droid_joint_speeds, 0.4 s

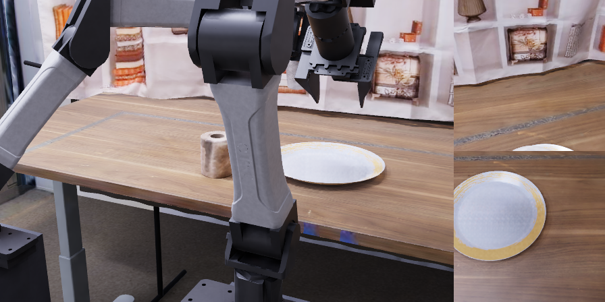R joints -1 73 71 -42 0 -1, 333 -258 223, 72 -2 -70, -2 -100 1, 74. L joints -39 133 129 -14 -21 -8, 548 -119 239, 92 -28 -29, -28 -96 2, 48. Camera -590 -483 460, 85 40 -33, 42 -91 0

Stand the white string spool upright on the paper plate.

[0.00, 0.00, 0.00, 0.00, 0.00, 0.00, 0.00, -0.04, 0.41, 0.25, 0.14, -0.01, -0.01, 0.95]
